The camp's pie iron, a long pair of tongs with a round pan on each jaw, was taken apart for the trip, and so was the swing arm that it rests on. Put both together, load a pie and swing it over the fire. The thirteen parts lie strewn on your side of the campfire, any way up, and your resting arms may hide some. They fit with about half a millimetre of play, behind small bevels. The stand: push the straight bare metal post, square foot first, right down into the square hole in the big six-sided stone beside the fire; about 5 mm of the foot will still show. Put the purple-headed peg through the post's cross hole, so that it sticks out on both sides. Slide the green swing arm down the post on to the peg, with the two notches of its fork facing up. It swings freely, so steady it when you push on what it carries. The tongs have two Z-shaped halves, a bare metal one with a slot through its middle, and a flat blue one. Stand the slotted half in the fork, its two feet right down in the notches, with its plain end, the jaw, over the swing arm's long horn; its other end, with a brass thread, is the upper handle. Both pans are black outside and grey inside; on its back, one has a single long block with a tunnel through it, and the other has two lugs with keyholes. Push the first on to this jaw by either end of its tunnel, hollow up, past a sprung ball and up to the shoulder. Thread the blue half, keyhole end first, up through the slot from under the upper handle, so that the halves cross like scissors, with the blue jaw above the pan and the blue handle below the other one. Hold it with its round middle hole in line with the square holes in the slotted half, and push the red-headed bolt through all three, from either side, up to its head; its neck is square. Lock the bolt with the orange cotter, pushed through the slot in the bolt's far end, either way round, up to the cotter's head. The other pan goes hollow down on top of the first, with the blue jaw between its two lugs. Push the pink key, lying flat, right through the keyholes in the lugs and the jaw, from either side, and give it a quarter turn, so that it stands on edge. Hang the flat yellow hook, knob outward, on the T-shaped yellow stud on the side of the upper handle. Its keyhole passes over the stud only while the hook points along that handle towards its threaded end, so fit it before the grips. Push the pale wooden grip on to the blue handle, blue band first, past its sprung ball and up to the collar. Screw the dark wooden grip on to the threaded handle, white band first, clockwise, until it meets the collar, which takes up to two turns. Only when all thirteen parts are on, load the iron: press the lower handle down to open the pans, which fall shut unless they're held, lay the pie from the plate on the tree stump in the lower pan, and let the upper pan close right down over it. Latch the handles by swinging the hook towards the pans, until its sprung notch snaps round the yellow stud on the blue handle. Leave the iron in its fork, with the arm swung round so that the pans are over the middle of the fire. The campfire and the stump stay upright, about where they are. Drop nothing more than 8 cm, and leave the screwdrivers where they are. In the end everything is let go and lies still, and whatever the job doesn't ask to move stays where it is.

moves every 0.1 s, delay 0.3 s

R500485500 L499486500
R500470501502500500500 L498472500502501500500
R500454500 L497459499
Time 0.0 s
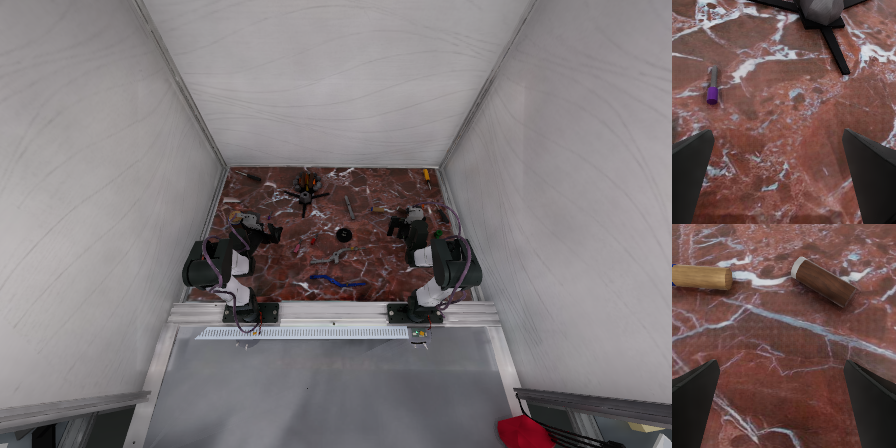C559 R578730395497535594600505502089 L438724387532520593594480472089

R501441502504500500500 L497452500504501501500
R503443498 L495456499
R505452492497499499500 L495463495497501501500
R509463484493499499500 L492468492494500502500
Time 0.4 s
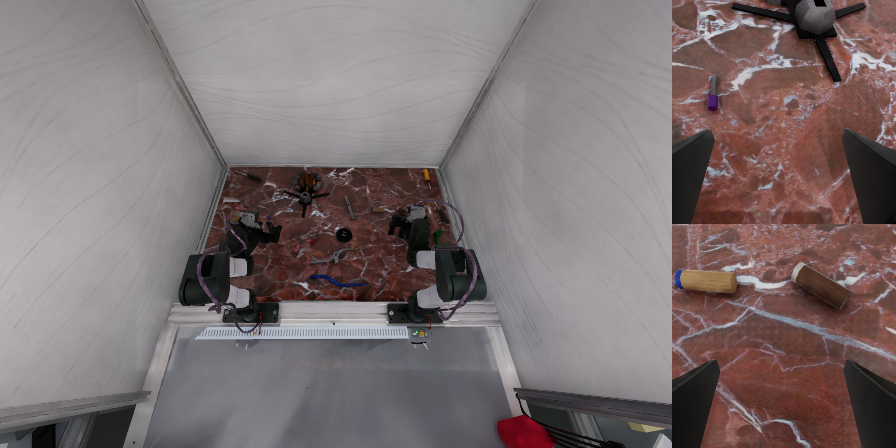C559 R578720395497533594600505502089 L438714386532516593594481471089

R514468481490499498500 L490471490492499503500
R518470478489499497500 L485474488490498504500
R520469476488499497500 L482478487489497505500
R520470474487498497500 L479481485488497506500
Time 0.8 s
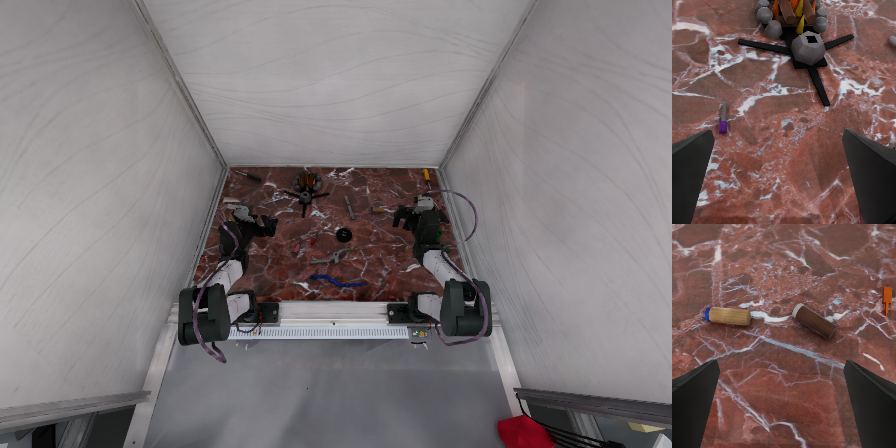C559 R580705392497532595600505502089 L436702385531516594594482472089

R521470472487498498500 L478482483487497507500
R513480477489497498500 L484487486490498506500
R514482476488497499500 L481483485490497507500
R515482475486496499500 L476481483489495508500
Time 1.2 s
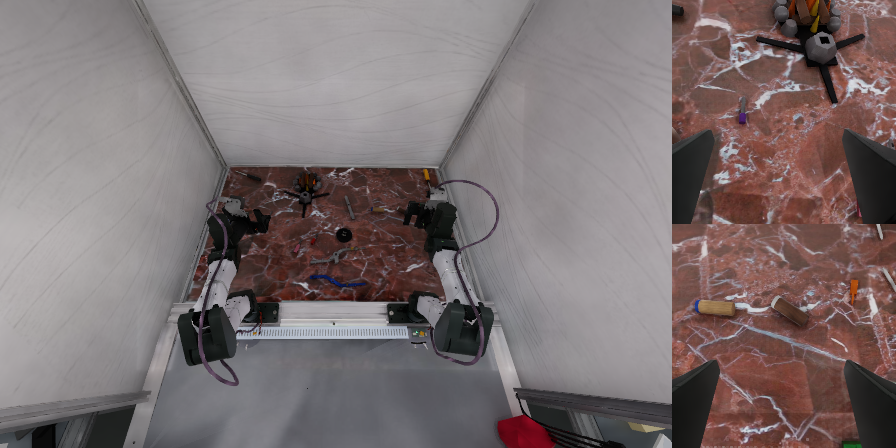C559 R587695388499539592600503500089 L431695383526525593596483478089

R520472473487497499500 L470476483487493509500
R522466474488497498500 L468473483487493509500
R512476477490496499500 L476484485487495508500
R508481477489495500500 L474487481484495507500
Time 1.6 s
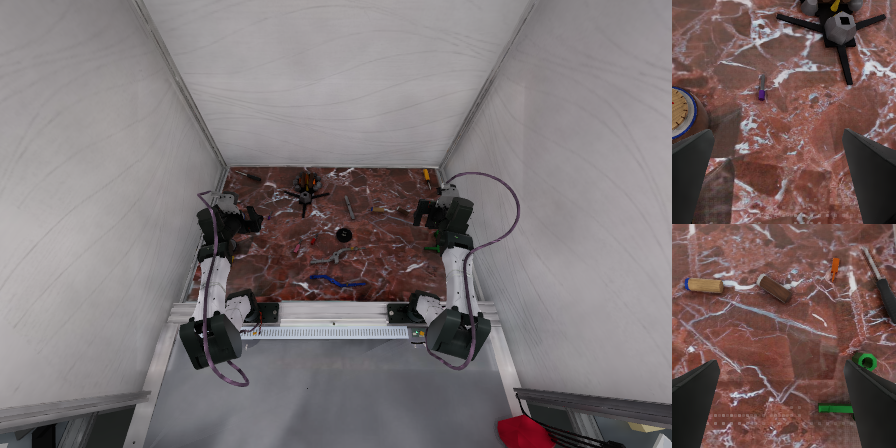C559 R593688381500549587600503499089 L425691379519536591598485485089

R508483476489495500500 L470484478483494508500
R508484479491496500500 L471478479485494508500
R505486484494497500500 L476479482489496508500
R499492487496496500500 L485489483490498506500
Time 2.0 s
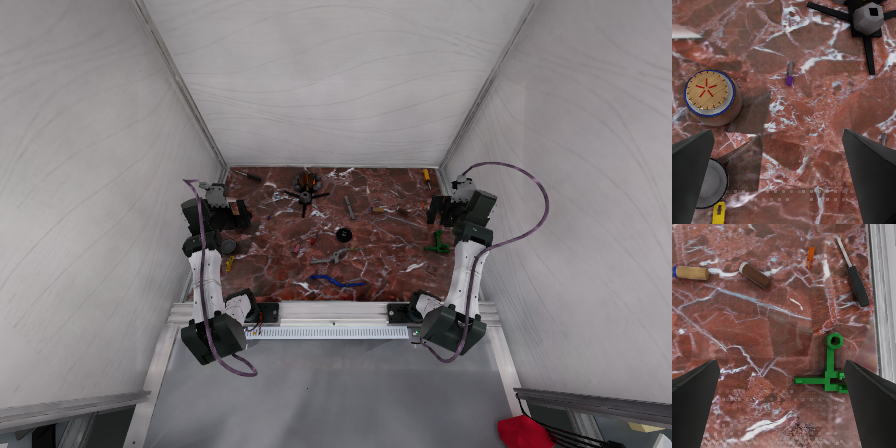C559 R600679376501556583600501498089 L417684376511547587599490493089

R498495491497497501500 L489495485491499505500
R500493494 L489493488493499504500
R500492496 L491491492496499504500
R499491498 L492489494498499504500
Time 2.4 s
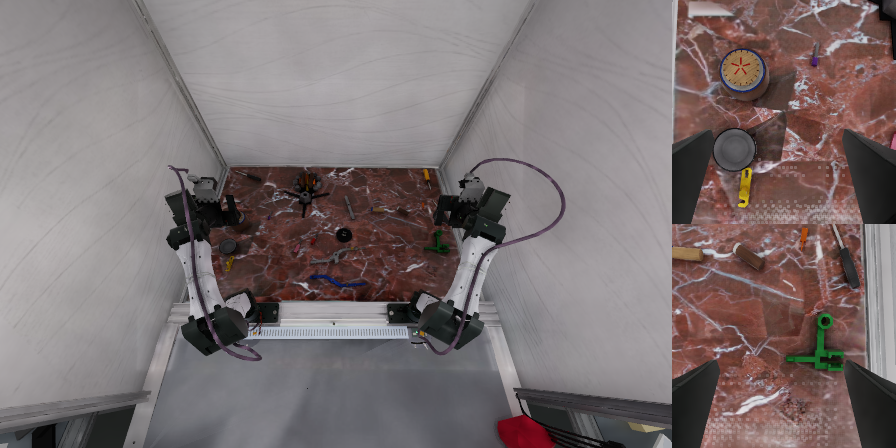C559 R603676371500561579600501499089 L410678372504556582600495499089

R498492500 L493488494498499504500
R498491501 L492486494498499504500
R499491501 L491485494499499504500
R499491501 L492488495499500503500
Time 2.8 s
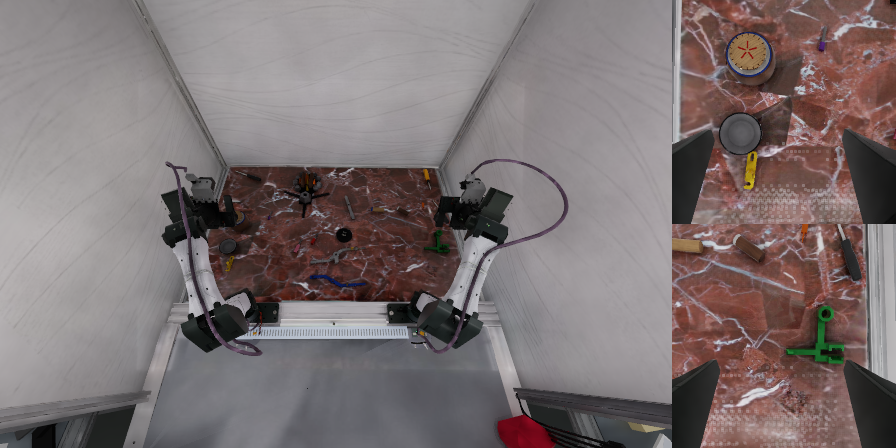C559 R603676370500562578600502499089 L408678370502561579600496500089

R499492501 L494492496
R499496500 L496493498
L498493499
L498491500502501503500
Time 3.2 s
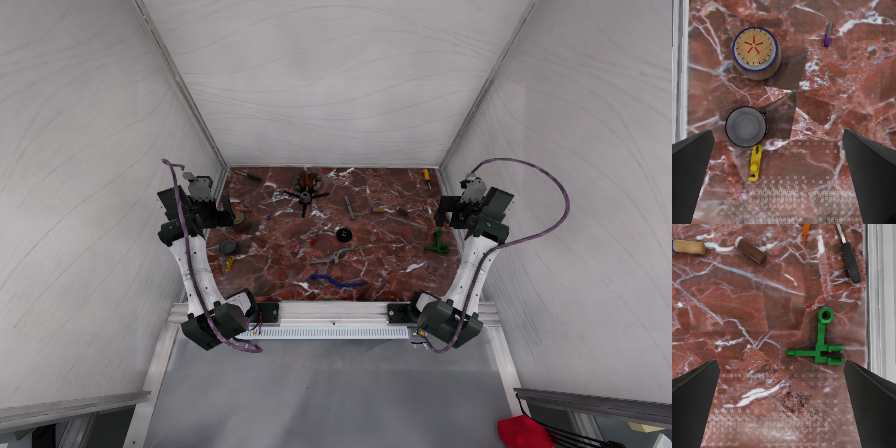C559 R603674370499562579600501500089 L407676369500563578600497502089

L497491500502501503500
L497491500502501502500
L498494500
L499497500
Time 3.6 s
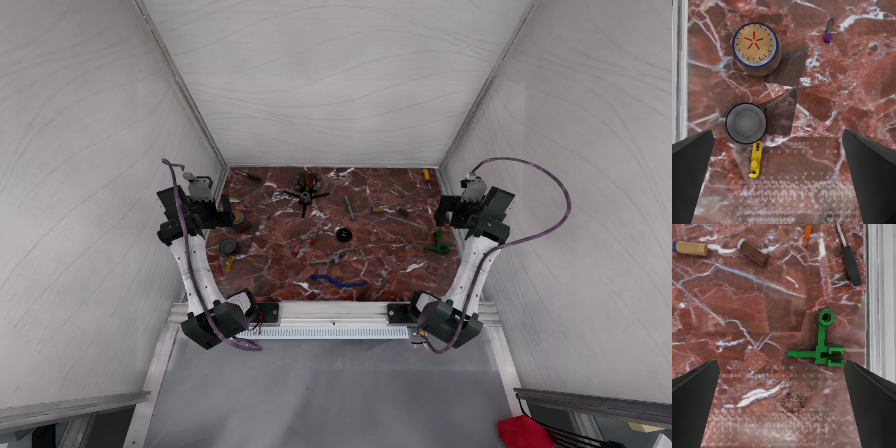C559 R602674370499561579600501501089 L407676369501564577600497501089

hold
L502501500
L502501501
L502500501
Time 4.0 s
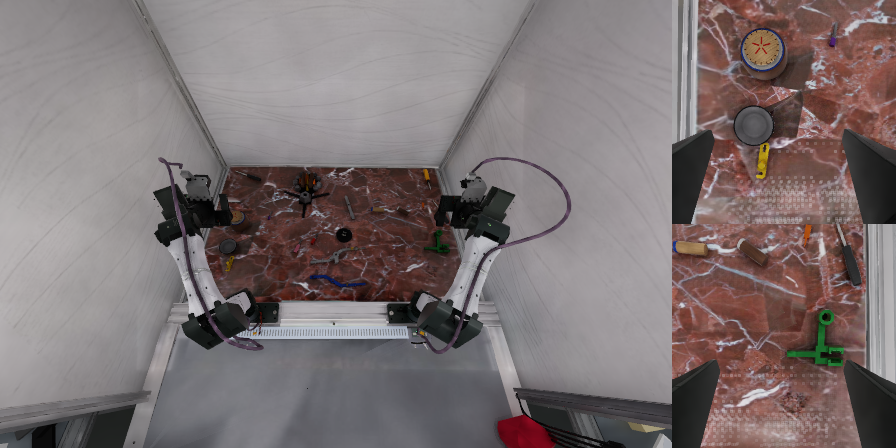C559 R602674370499561579600501501089 L406674368499562578600500501089

hold
R492510507497501500460
R483520514495501500460
R484522515495501500470
R479526518495501500500
R479525519495503499500
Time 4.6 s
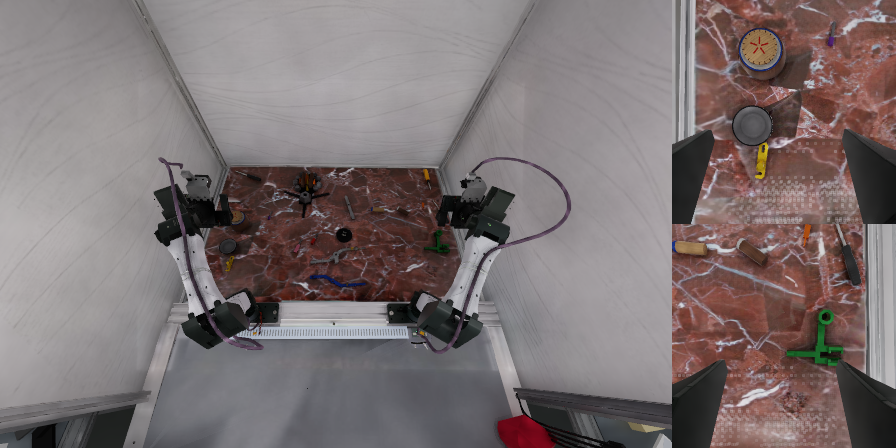C559 R602674370499562579600501501065 L406674369500562578600499501089

R472523523496502499500
R469524524496502499500
R471525524496504498500
R471525524496504498500
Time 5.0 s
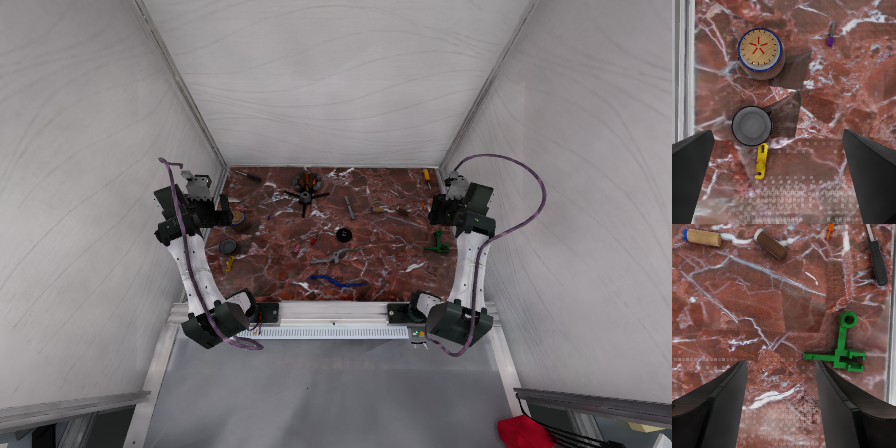C559 R591681376494567574600501507048 L406674369500562578600499500089

R481518518498504498500
R481513521499505498500
R478509523500504498500
R468508529
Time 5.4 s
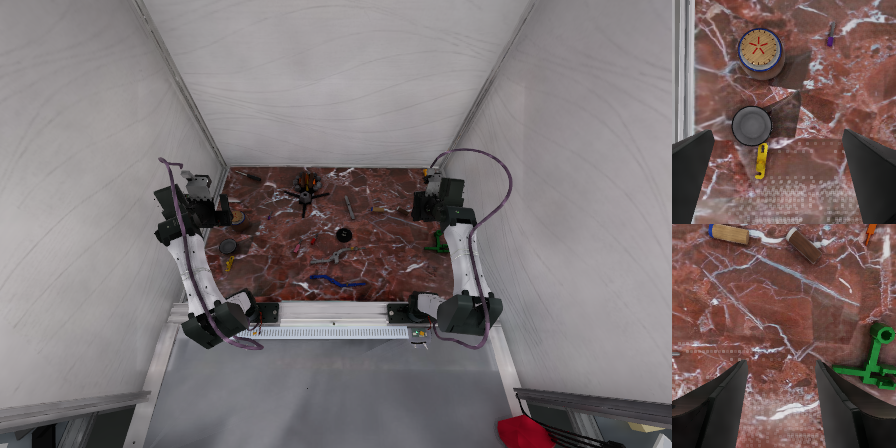C559 R581687381492571570599501510048 L406674369500562578600499500089

R476502525502502499500
R477501525503503499500
R476503525503503499500
R467508527501502499500
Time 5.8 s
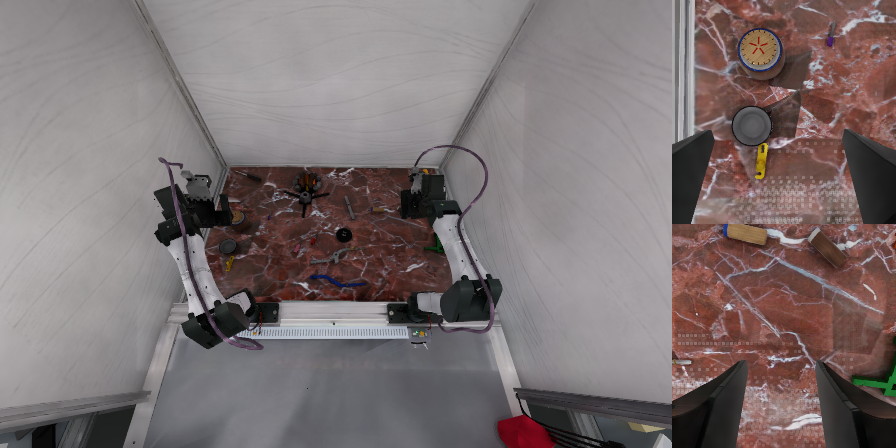C559 R573692386492575566599501512048 L406674369500562578600499500089

R474508522
R475509522501502499500
R474508523501503499500
R466509527501501499500
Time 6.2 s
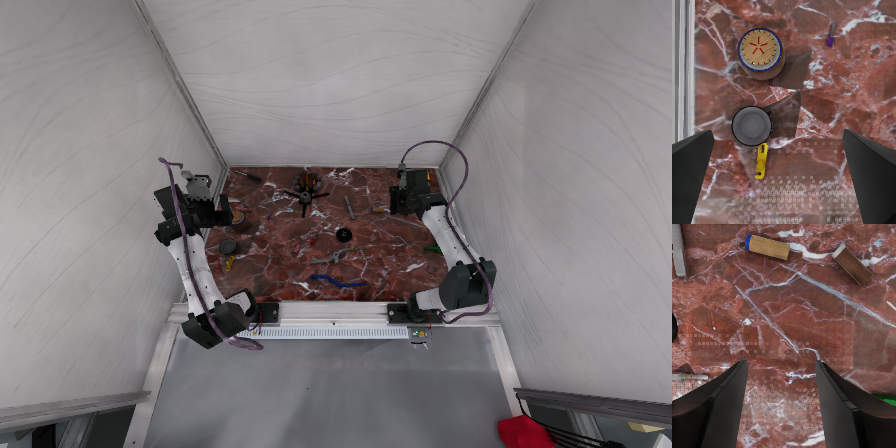C559 R563697393490577563599501514048 L406674369500562578600499500089

R472508522
R473512519499501498500
R473513517498502498500
R467515520497501497500
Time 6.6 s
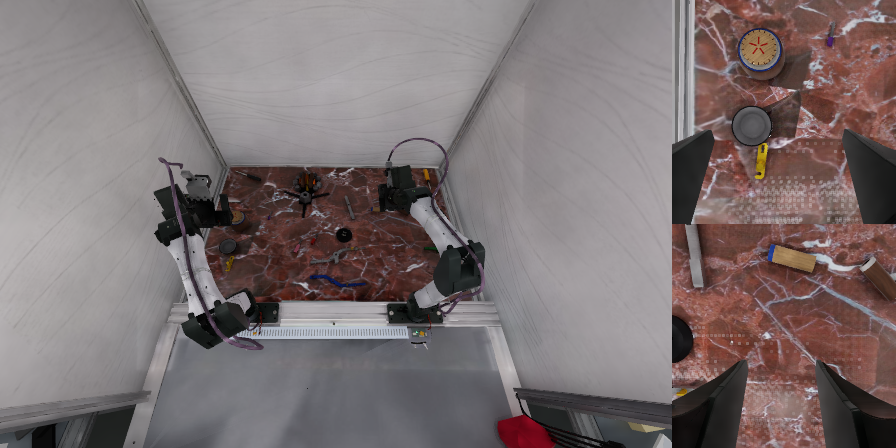C559 R555701397490579561599501516048 L406674369500562578600499501089

R463520519495500497500
R464522517495500497500
R465520518495501497500
R477513511497502497500
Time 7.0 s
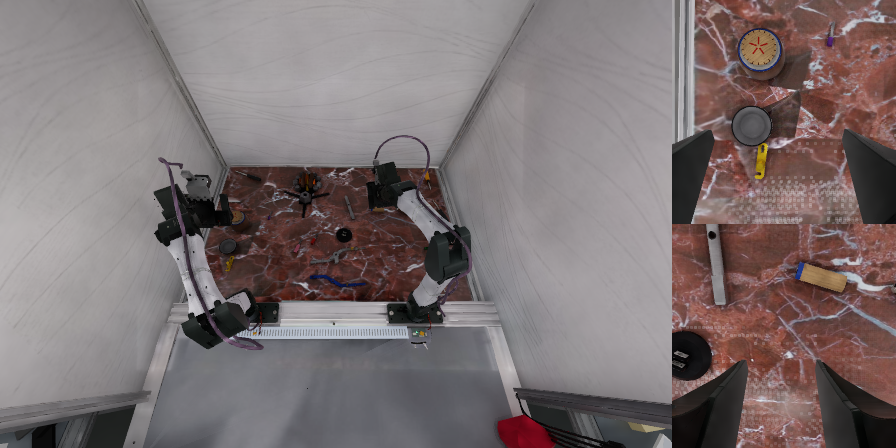C559 R546706403489581557598501518048 L406674369500562578600499501089

R477515511497501496500
R478517510497500496500
R474519514497499496500
R479518509497499496500
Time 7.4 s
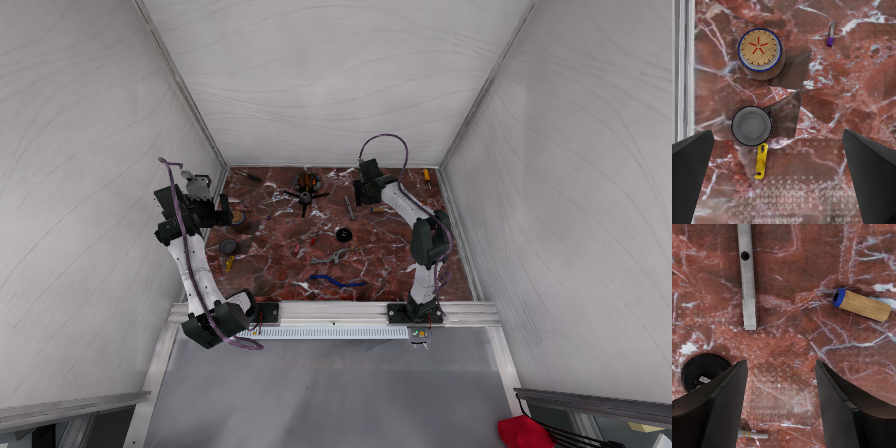C559 R535712409488584553598501521048 L406674369500562578600499501089

R485518505496500496500
R489514503497501497500
R489512505498501499500
R489513504
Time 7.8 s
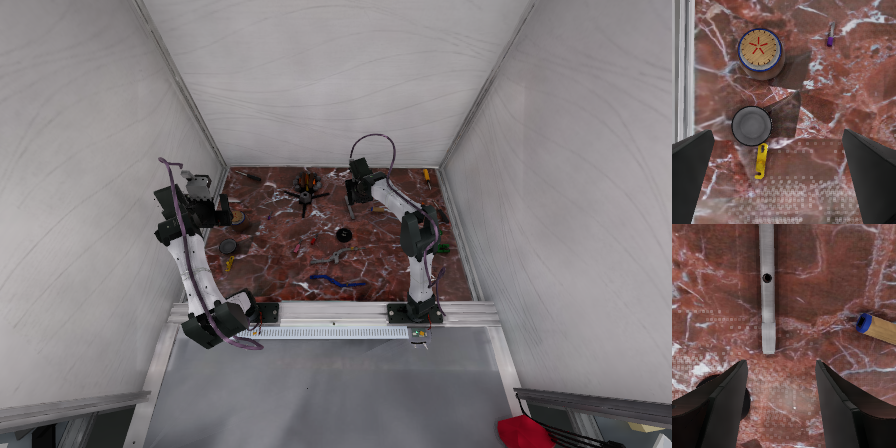C559 R528718414488586550597500524048 L406674369500562578600499501089

R491511500498500499500
R491510500
R492508499
R492509500
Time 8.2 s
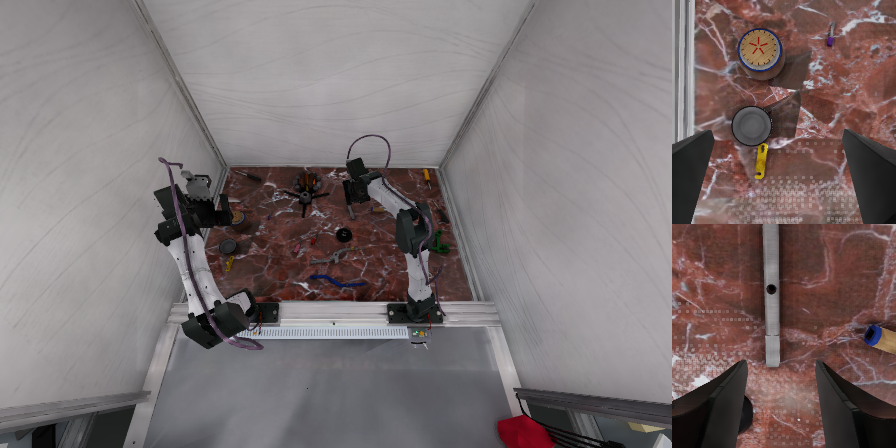C559 R527721416488587548597500524048 L406674369500562578600499501089

R492510500
R491511501
R491509502
R492507501
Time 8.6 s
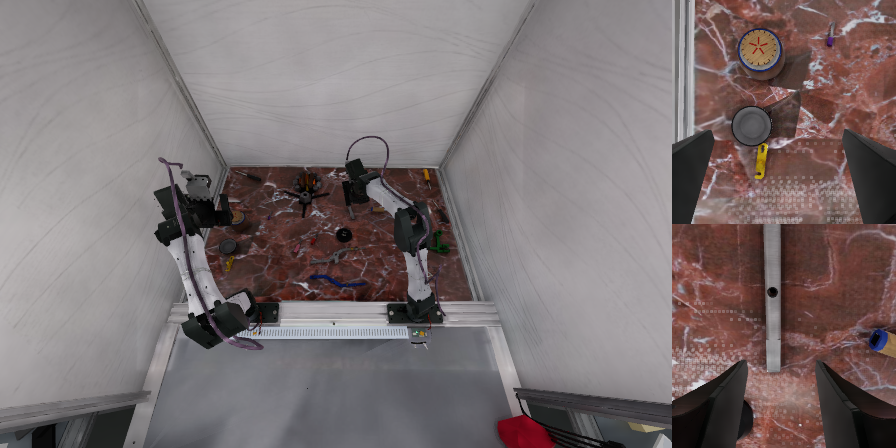C559 R526723417488588546597500524048 L406674369500562578600499501089

R492504500
R492502500
R492502499
R493502499
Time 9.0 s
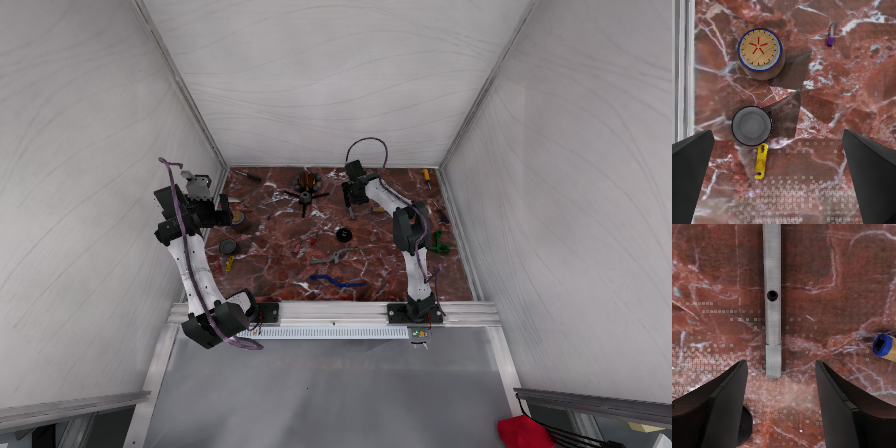C559 R526725417489588546597500524048 L406674369500562578600499501089

R494502499
R497503500
R501503501
R503503501
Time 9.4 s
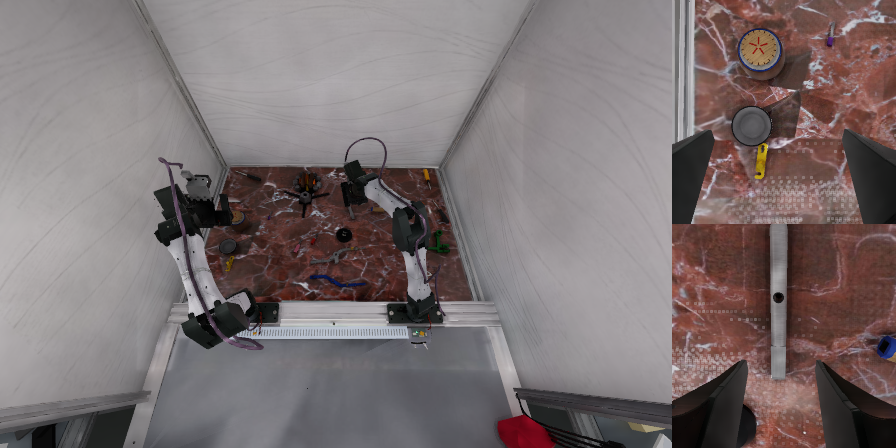C559 R524725417488588547597500525048 L406674369500562578600499501089

R504502500
R503501500
R503500500
R502500499
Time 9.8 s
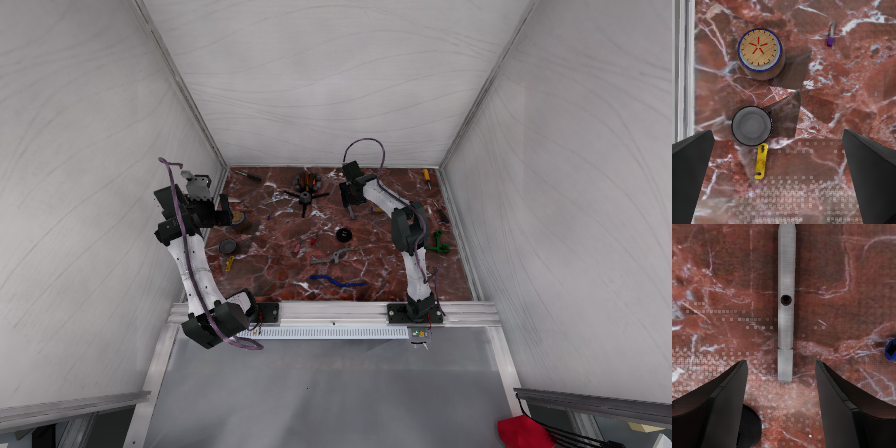C559 R523726417488587547597500524048 L406674369500562578600499501089

hold
hold
hold
R501507501
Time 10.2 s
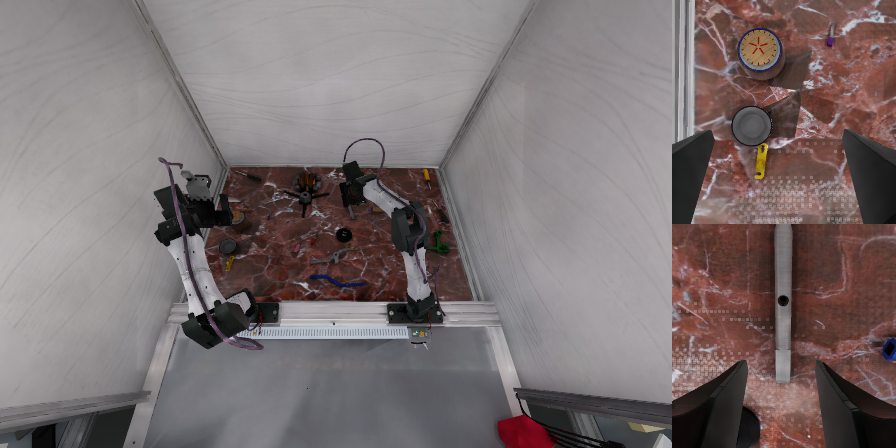C559 R524726417489587547597500524048 L406674369500562578600499501089

R500514502502500501500
R500520503
R500523504503500501500
R499513507504500501500
R498510510504500501500
R498510509
R499512508
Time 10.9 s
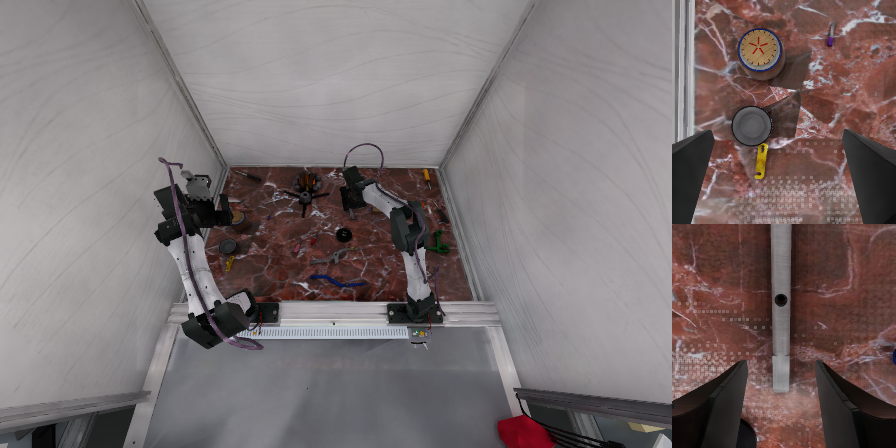C559 R524732416489587547597500524048 L406674369500562578600499501089

R500514506
R501513505
R502512504
R502512503
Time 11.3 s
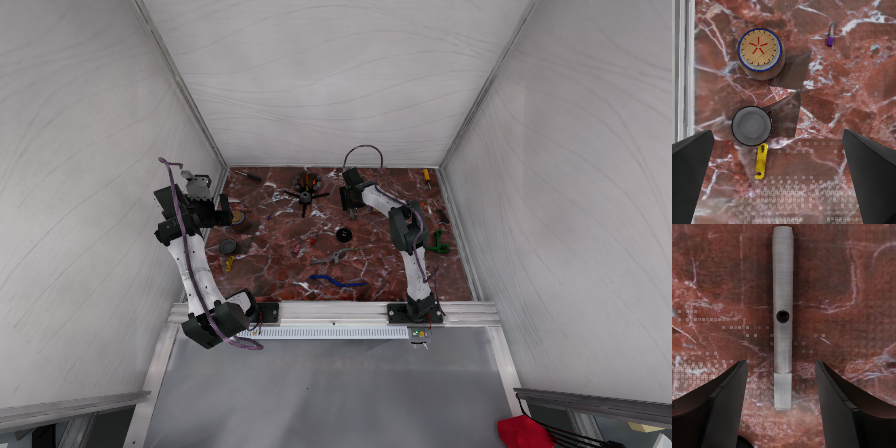C559 R523734418488586550597500524048 L406674369500562578600499501089

R502512502
R502510502
R502507502
R502505502
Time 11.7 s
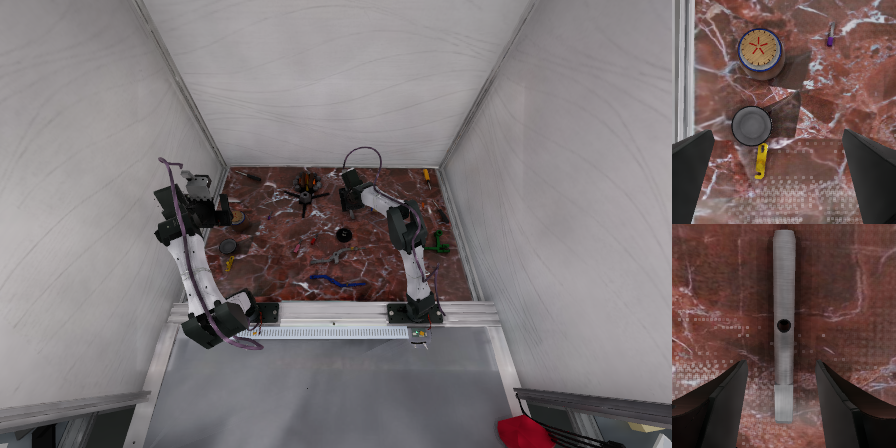C559 R523737419488586550597500524048 L406674369500562578600499501089

R502503502
R502504502
R503504501
R502504501
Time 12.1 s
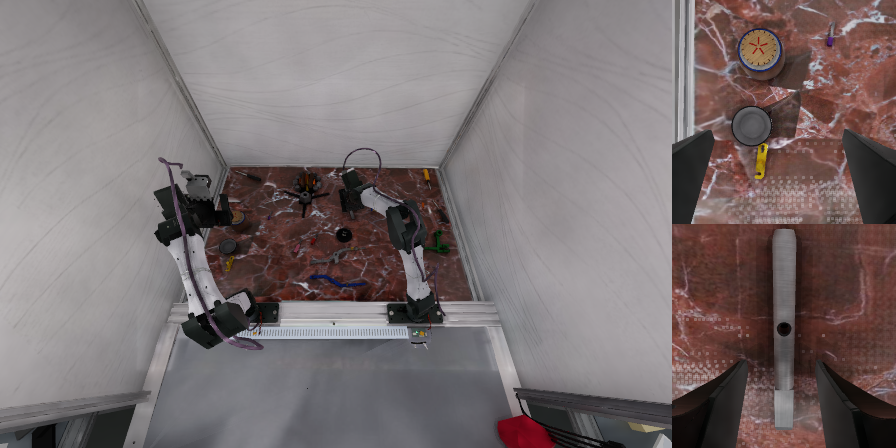C559 R523738419488586550597500524048 L406674369500562578600499501089

R501502500
hold
hold
hold
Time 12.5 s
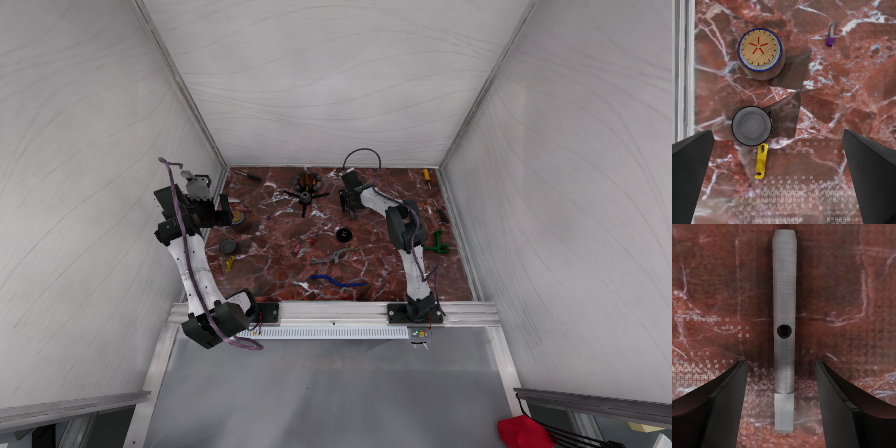C559 R523739419488586550597500524048 L406674369500562578600499501089

R500500500499500500460
R500500500499500500460
R500500500499500500464
R500499500499500500487
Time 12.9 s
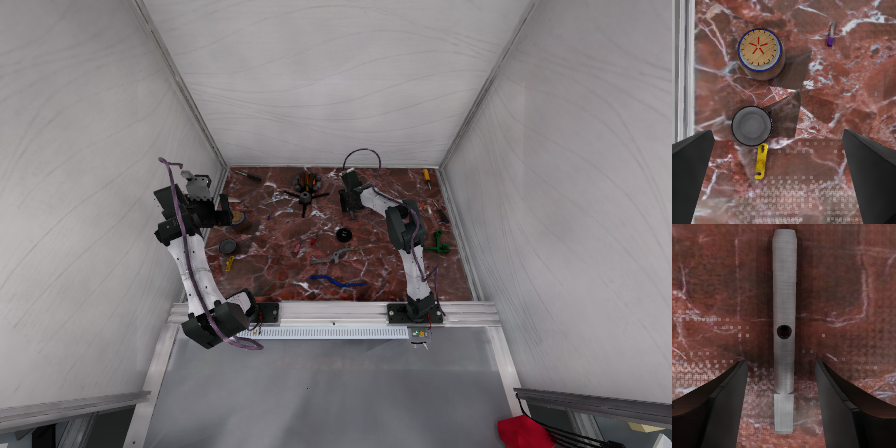C559 R523739419488586550597500524042 L406674369500562578600499501089

R499499500499500500487
R499499500499500500487
hold
hold
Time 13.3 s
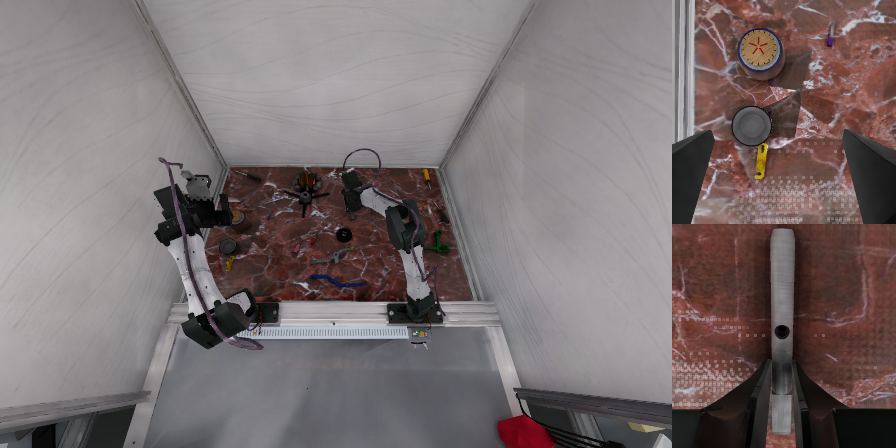C559 R523739419488586550597500524014 L406674369500562578600499501089

hold
hold
hold
hold
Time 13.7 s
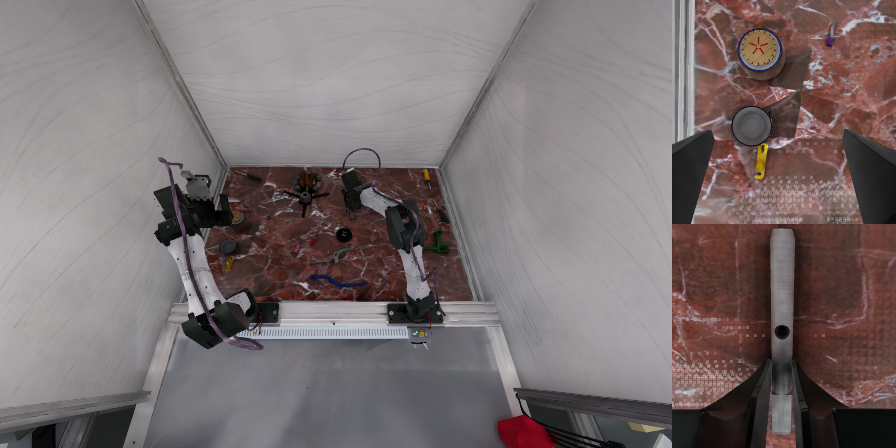C559 R523739420488586549597500524014 L406674369500562578600499501089

R499484501501500501490
R498468504503500502490
R493459498505500501490
R488452494508501501490
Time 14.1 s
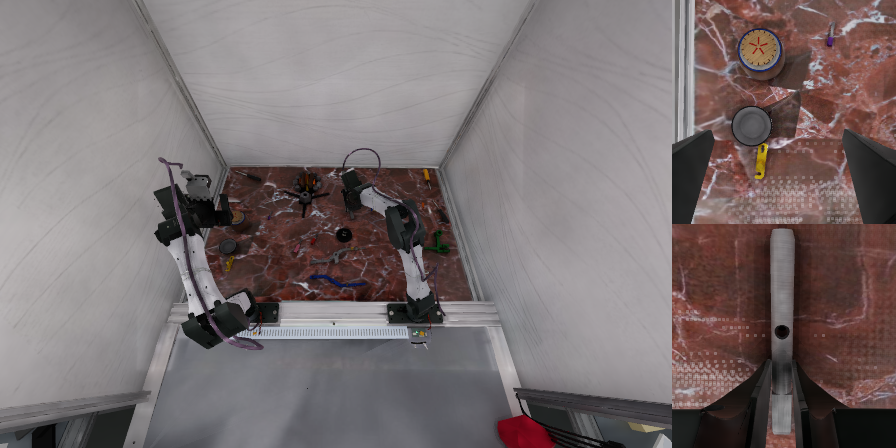C559 R523739419488586549597499524014 L406674369500562578600499501089

R482452494513501503490
R476449497518500506490
R471451500522500508490
R470455505524500509490
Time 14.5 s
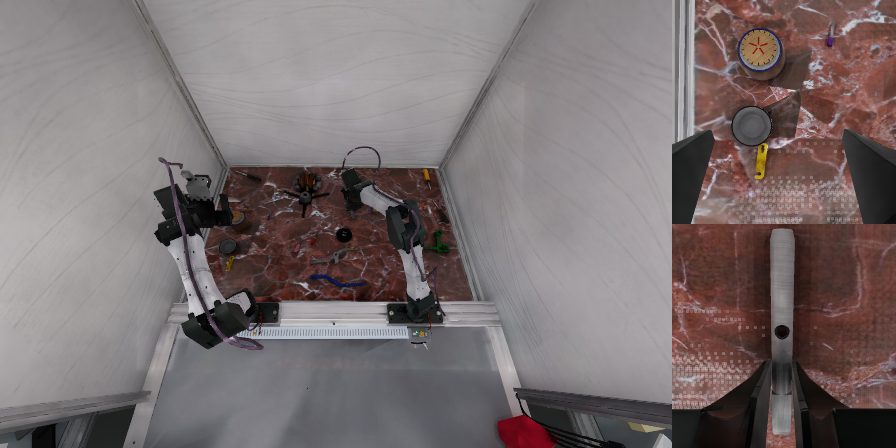C559 R523736418490587547597498524014 L406674369500562578600499501089

R464456506528501511490
R458455504531501513490
R453452502535500513490
R450446503537498514490
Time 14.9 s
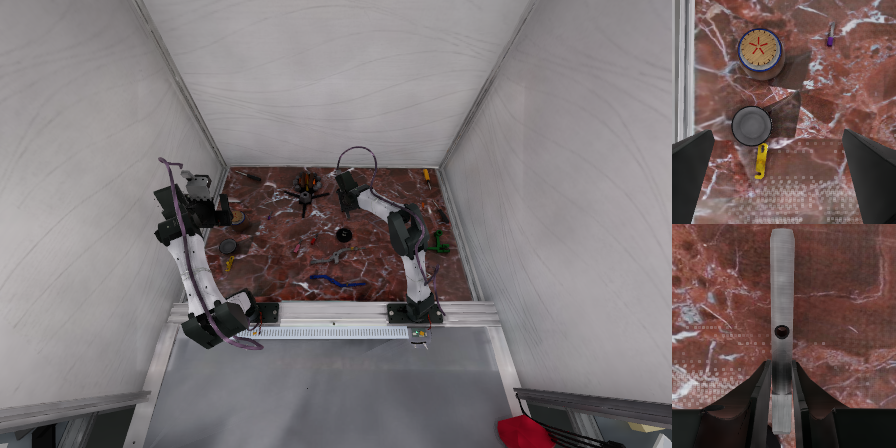C559 R516730414487582556596498526014 L406674369500562578600499501089

R449441505539499516490
R452439506539500517490
R453443505539501517490
R454448503538501517490
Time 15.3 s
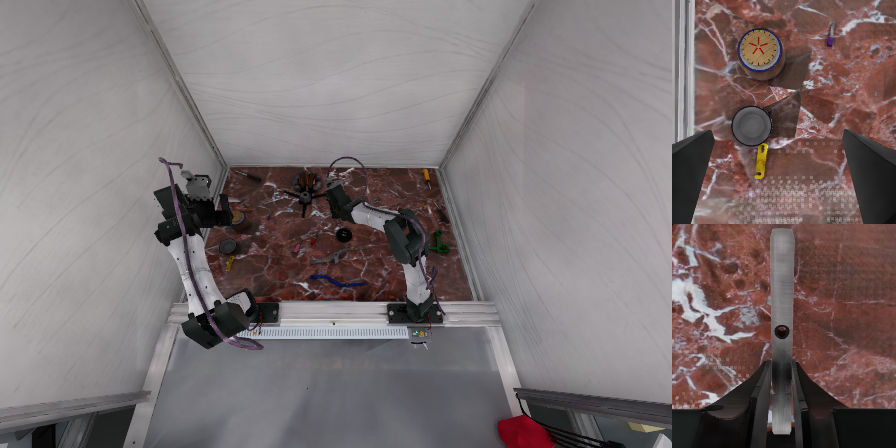C559 R504729410480568570595496531014 L406674369500562578600499501089

R455447501537501517490
R459450501535501516490
R471460502527502513490
R473461500526502514490
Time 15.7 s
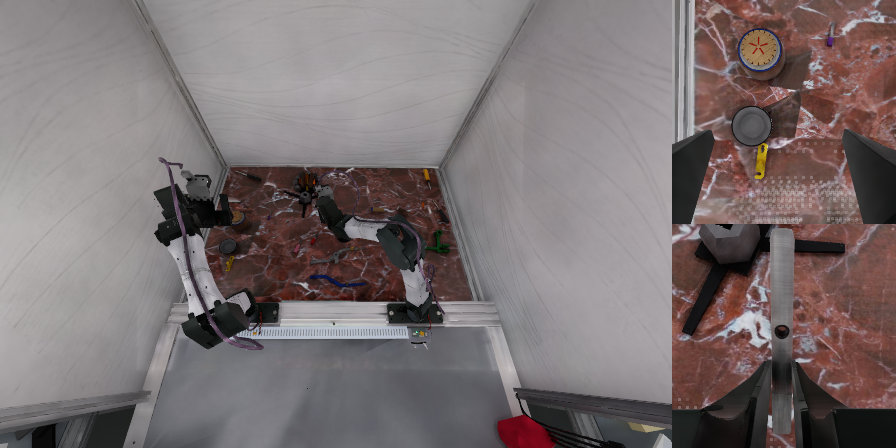C559 R491723407471545585594496534014 L406674369500562578600499501089

R471456498527502515490
R475460497524502514490
R479465494520501513490
R486466496516501512490
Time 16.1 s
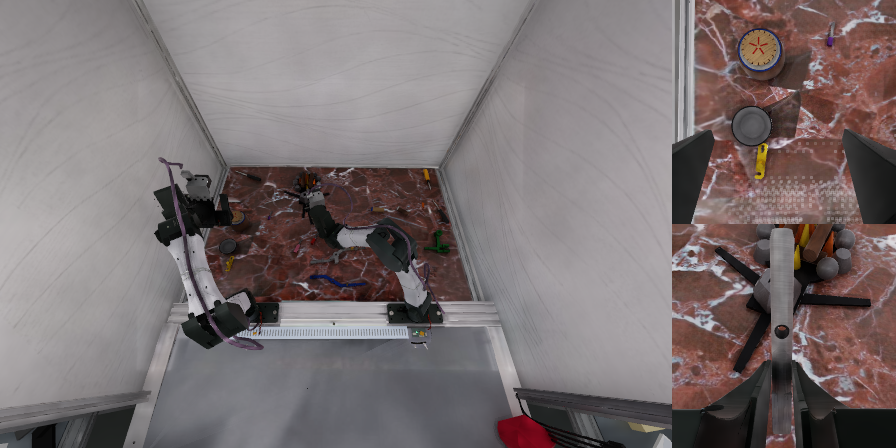C559 R480716407467522592594496535014 L406674369500562578600499501089

R490464498515501512490
R493467499512501511490
R494472498510501509490
R494475497508500508490
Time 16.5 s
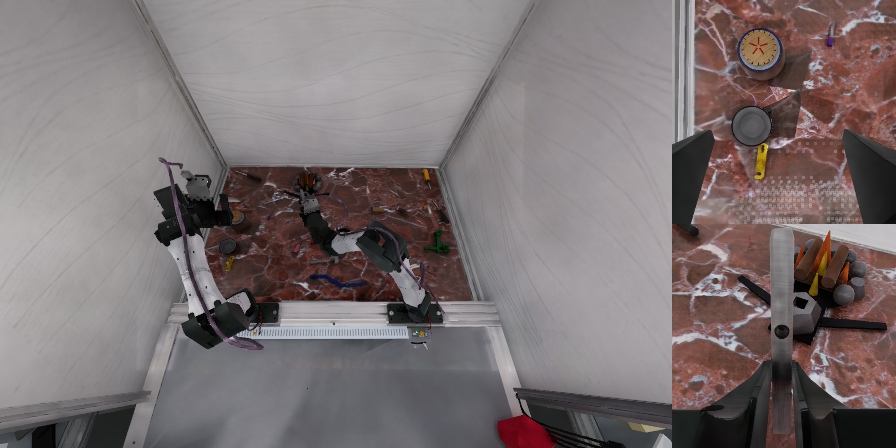C559 R474715406465509593593496535014 L406674369500562578600499501089

R495476497507500508490
R495477497506500508490
R495478497506500507490
R496480497505500507490
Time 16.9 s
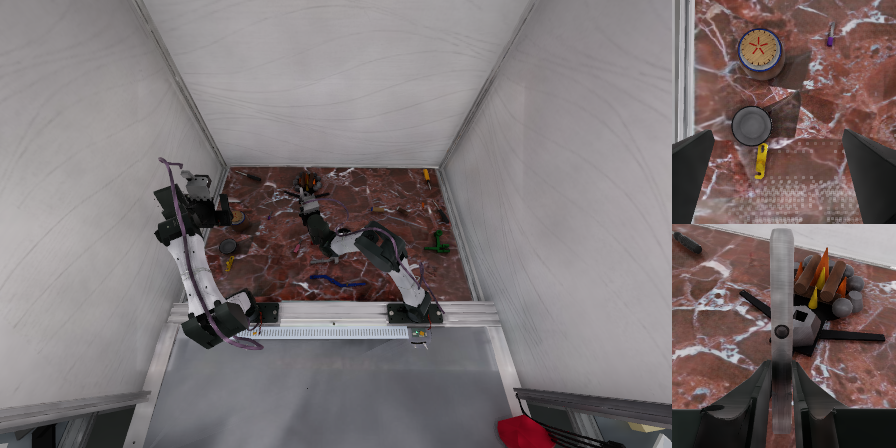C559 R474713406465504594594496535014 L406674369500562578600499501089

R497483498504500505490
R499487500503500504490
R501491501502500503490
R501494501
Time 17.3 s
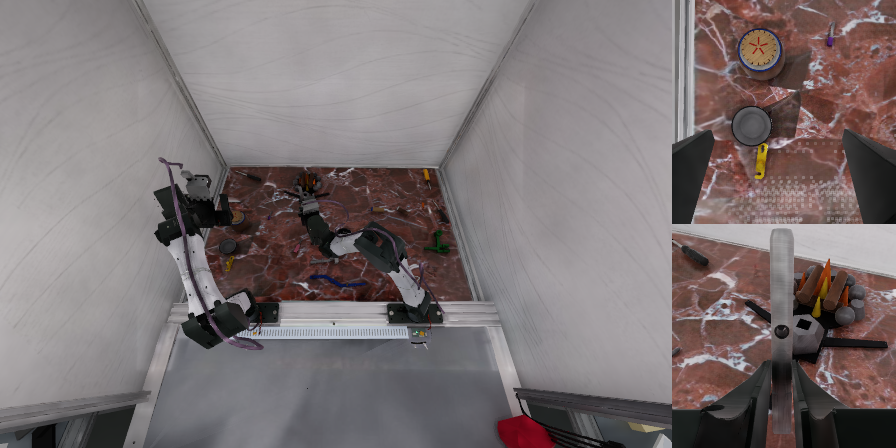C559 R472710405465499594594498535014 L406674369500562578600499501089

R501496501
R501498501
hold
L512498509496500497460
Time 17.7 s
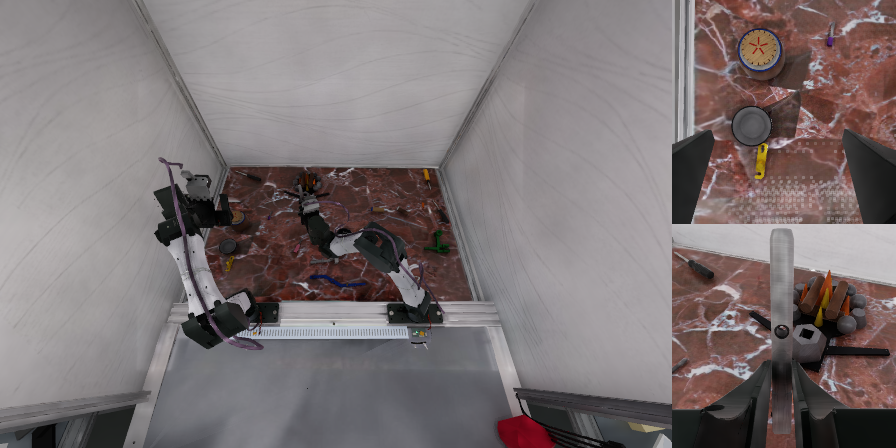C559 R472707405465496594594500535014 L406674369500562578600499501089

L523495518493500493460
L521496516493500494465
L524499516491498494491
L524501513488496494495
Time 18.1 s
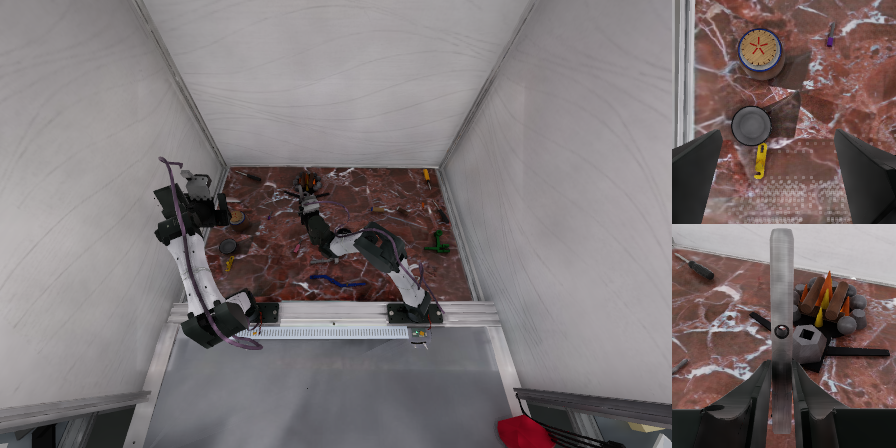C559 R472707405465496594594501535014 L408673370501563578600498500064

L530498518486496494500
L536499520486498495500
L534504516485496496500
L535505512485495498500
